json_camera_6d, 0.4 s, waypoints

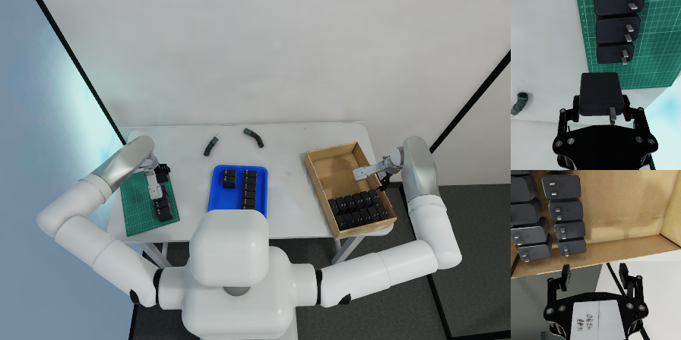R 478 35 1217, -2 34 94, -23 -92 33, 69. L -397 15 1269, -7 30 95, -97 21 -14, 56. Camera 1218, 0 -53 -85
{"right": {"position": [0.478, 0.035, 1.217], "rotation": [-0.973, 0.209, -0.099, -0.230, -0.917, 0.326], "gripper": 0.069}, "left": {"position": [-0.397, 0.015, 1.269], "rotation": [0.243, 0.930, -0.277, -0.968, 0.213, -0.136], "gripper": 0.056}}

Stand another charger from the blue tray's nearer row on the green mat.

{"right": {"position": [0.478, 0.035, 1.217], "rotation": [-0.973, 0.210, -0.100, -0.231, -0.917, 0.326], "gripper": 0.070}, "left": {"position": [-0.414, 0.014, 1.271], "rotation": [0.288, 0.919, -0.268, -0.954, 0.254, -0.158], "gripper": 0.042}}
